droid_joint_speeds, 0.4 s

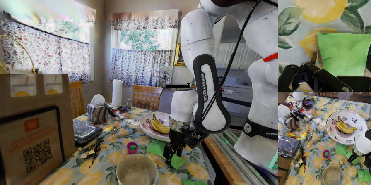R joints -4 34 2 -162 5 195 32, 303 -24 4, 0 0 -100, 65 76 0, 84. Camera 413 462 414, 16 -97 -20, -98 -18 8

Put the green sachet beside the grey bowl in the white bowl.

[0.00, -0.41, 0.01, -0.15, 0.04, -0.29, 0.04, 0.50]
